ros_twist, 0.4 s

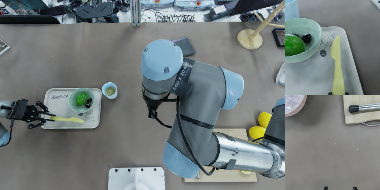R 357 -72 265, 0 0 -100, -99 10 0, 40. L 363 417 42, -6 -67 -74, -100 10 0, 23. Camera 198 -31 823, 34 -1 -94, -2 -100 0

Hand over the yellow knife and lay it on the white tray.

right_twist: {linear: {x: 0.000, y: 0.000, z: 0.000}, angular: {x: 0.00, y: 0.00, z: 0.00}}
right_gripper: {position: 0.040}
left_twist: {linear: {x: -0.001, y: 0.001, z: -0.010}, angular: {x: 0.00, y: 0.00, z: 0.00}}
left_gripper: {position: 0.000}
